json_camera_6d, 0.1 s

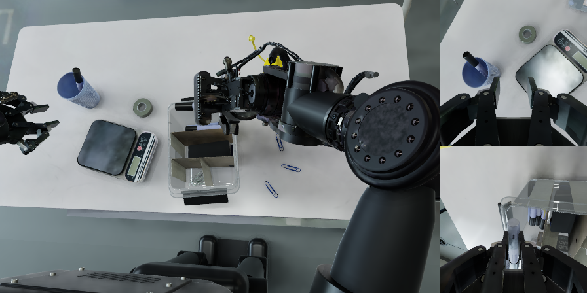R 1 -93 725, -26 -6 96, 2 100 7, 15. L -382 -67 725, 39 -23 89, 54 84 -1, 38. Camera 851, -16 -25 -95
{"right": {"position": [0.001, -0.093, 0.725], "rotation": [0.964, -0.037, 0.262, 0.019, 0.997, 0.071], "gripper": 0.015}, "left": {"position": [-0.382, -0.067, 0.725], "rotation": [0.748, -0.485, -0.453, 0.539, 0.842, -0.012], "gripper": 0.038}}

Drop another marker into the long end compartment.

{"right": {"position": [-0.008, -0.088, 0.743], "rotation": [0.962, -0.073, 0.262, 0.056, 0.996, 0.074], "gripper": 0.000}, "left": {"position": [-0.382, -0.067, 0.725], "rotation": [0.748, -0.485, -0.453, 0.539, 0.842, -0.011], "gripper": 0.039}}
